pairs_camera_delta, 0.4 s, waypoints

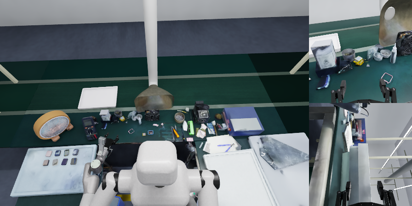R 357 482 1150, 64 -65 41, -2 -55 -84, 55. L -318 247 1244, 21 -64 74, 98 18 -12, 70. Camera 1295, -2 -55 -83

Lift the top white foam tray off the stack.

R: position x=+22 y=+4 z=-5 rotation rx=+0.0 ry=+0.1 rz=-0.3 grip=+1
